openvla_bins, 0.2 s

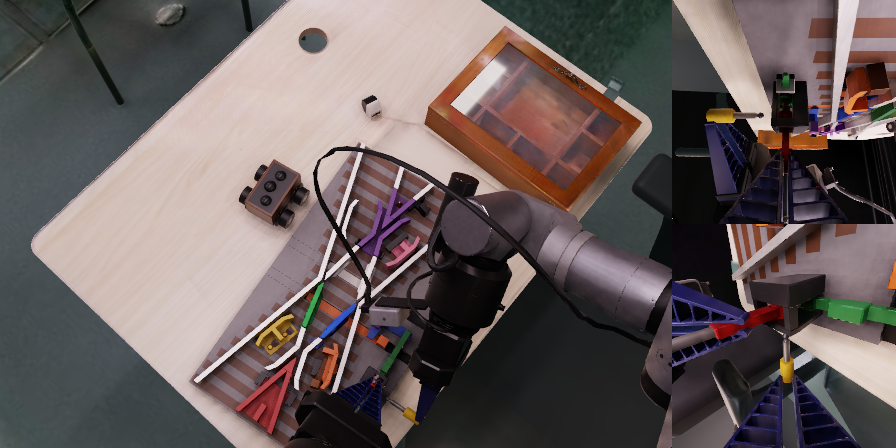R 111 248 943, -32 87 39, 40 -25 88, 12. L 48 208 925, 42 -38 82, -84 -51 19, 6. Camera 1024, 0 -34 -94

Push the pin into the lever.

128 128 128 128 128 128 0 128 129 129 128 128 128 0
